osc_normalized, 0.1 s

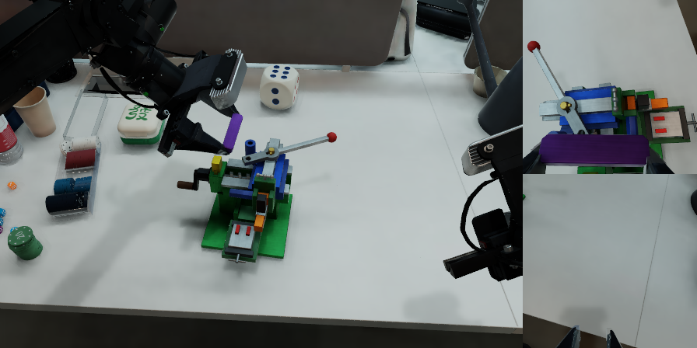R 236 -267 267, 72 1 -70, 28 -92 28, 20. L 398 44 237, 6 -68 -73, -96 15 -23, 62. Camera -32 -36 616, 68 5 -73, 7 -100 0

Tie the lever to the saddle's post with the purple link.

[0.000, 0.000, 0.000, 0.000, 0.000, 0.000, 0.56, 0.097, -0.015, -0.082, -0.100, 0.044, 0.051, 0.54]
